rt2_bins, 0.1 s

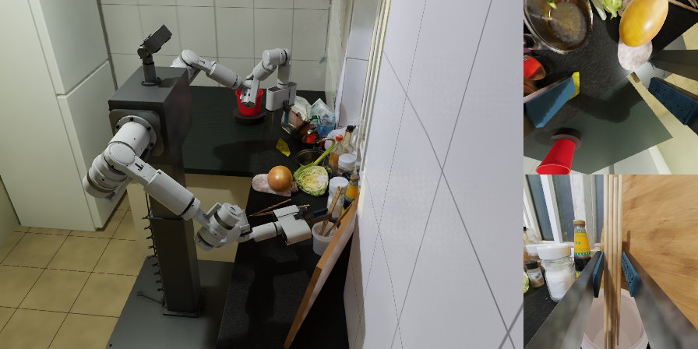R 623 -99 174, 91 40 10, 40 -92 0, 22. L 410 421 260, -7 -2 -100, -64 -77 6, 94. Camera 514 -1314 1165, -9 82 -56, 99 10 0

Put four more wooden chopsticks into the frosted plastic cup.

0 127 127 124 128 128 128 255 128 128 128 128 128 128 0
